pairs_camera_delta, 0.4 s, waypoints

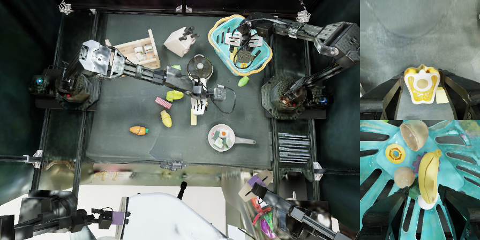R 260 -311 1004, 1 22 98, -100 -9 3, 41. L 108 -74 999, 37 21 91, -7 98 -20, 44. Camera 994, 1 -20 -98

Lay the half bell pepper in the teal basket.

R: position x=-44 y=+15 z=-131 rotation rx=+1.3 ry=-12.7 rz=+1.9 grip=+1 | L: position x=-44 y=-50 z=-146 rotation rx=-0.6 ry=+13.7 rz=-3.7 grip=-13
